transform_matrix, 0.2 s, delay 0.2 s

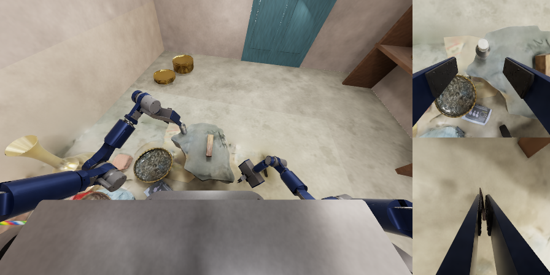R 426 -244 52, -2 30 -95, 88 46 13, 5. L 663 186 379, 40 -21 -89, -34 -94 7, 72. Base. Camera 120 -1 973, 59 -1 -81, 0 -100 1
right matrix: -0.480 0.877 -0.021 0.426 0.834 0.464 0.300 -0.244 0.273 0.126 -0.954 0.052; gripper: 0.005
left matrix: 0.851 -0.345 0.396 0.663 -0.280 -0.936 -0.212 0.186 0.444 0.070 -0.893 0.379; gripper: 0.072
base: 0.000 0.000 0.000

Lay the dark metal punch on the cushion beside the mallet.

right matrix: -0.479 0.878 -0.020 0.427 0.834 0.462 0.301 -0.246 0.273 0.127 -0.953 0.058; gripper: 0.000
left matrix: 0.850 -0.345 0.397 0.663 -0.281 -0.936 -0.213 0.186 0.445 0.070 -0.893 0.379; gripper: 0.071
